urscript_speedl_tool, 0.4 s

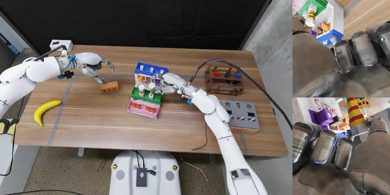R 36 682 420, -71 70 1, 14 15 -98, 32, tips -63 -144 230, -61 -186 231, -28 -145 132, -7 -147 129, 13 -153 122. L -185 614 435, 32 94 -11, 34 0 94, 67, tips -75 130 219, -77 211 220, -33 152 123, -12 153 120, 8 159 113. Camera 848, 0 89 46, 100 0 0

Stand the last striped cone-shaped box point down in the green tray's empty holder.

speedl(in_tool([0.007, 0.005, 0.010, -0.01, 0.01, 0.00]), a=5) # right
rq_move(210) # right
set_thumb([0.000, 0.000, 0.000]) # right
set_index([0.000, 0.000, 0.000]) # right
set_middle([0.000, 0.000, 0.000]) # right
set_ring([0.000, 0.000, 0.000]) # right
set_little([0.000, 0.000, 0.000]) # right
speedl(in_tool([0.000, 0.000, 0.001, 0.00, 0.00, 0.00]), a=5) # left
rq_move(69) # left
set_thumb([0.000, 0.000, 0.000]) # left
set_index([0.000, 0.000, 0.000]) # left
set_middle([0.000, 0.000, 0.000]) # left
set_ring([0.000, 0.000, 0.000]) # left
set_little([0.000, 0.000, 0.000]) # left
